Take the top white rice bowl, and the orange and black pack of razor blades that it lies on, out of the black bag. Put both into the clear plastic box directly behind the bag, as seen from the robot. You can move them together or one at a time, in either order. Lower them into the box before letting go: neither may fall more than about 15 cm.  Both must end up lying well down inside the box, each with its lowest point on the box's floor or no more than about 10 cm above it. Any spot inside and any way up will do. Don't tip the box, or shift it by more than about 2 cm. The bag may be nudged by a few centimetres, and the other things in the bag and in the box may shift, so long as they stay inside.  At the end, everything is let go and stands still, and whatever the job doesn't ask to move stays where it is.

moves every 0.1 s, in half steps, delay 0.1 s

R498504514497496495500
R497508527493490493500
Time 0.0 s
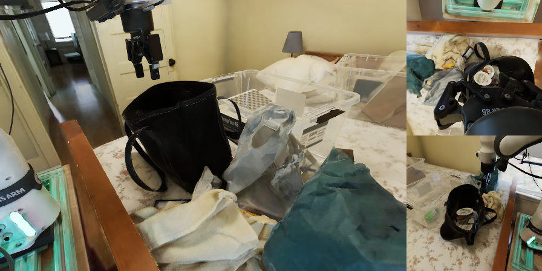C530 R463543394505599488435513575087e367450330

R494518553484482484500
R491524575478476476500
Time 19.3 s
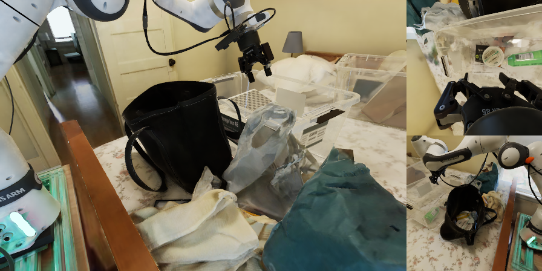C530 R552559440531589467456545578087e443490382

done
